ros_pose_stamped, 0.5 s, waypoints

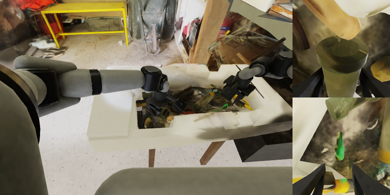R 506 -319 -123, 1 0 -100, 78 63 1, 37. L 467 5 -150, -1 0 -100, -81 58 1, 51. Base. Camera 64 59 352, 69 0 -72, -1 -100 0
right_pose: {position: {x: 0.5057, y: -0.3195, z: -0.1228}, orientation: {x: 0.431, y: 0.902, z: 0.002, w: 0.003}}
right_gripper: {position: 0.0369}
left_pose: {position: {x: 0.4667, y: 0.0047, z: -0.1500}, orientation: {x: 0.458, y: -0.889, z: -0.003, w: 0.002}}
left_gripper: {position: 0.0515}
base: {forward: 0.0000, left: 0.0000, turn_left: 0.000}

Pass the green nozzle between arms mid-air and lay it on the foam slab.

right_pose: {position: {x: 0.5068, y: -0.3195, z: -0.1552}, orientation: {x: 0.424, y: 0.906, z: -0.002, w: 0.002}}
right_gripper: {position: 0.0378}
left_pose: {position: {x: 0.4678, y: 0.0091, z: -0.0637}, orientation: {x: 0.455, y: -0.890, z: -0.003, w: 0.005}}
left_gripper: {position: 0.0458}
base: {forward: -0.0001, left: 0.0000, turn_left: 0.000}
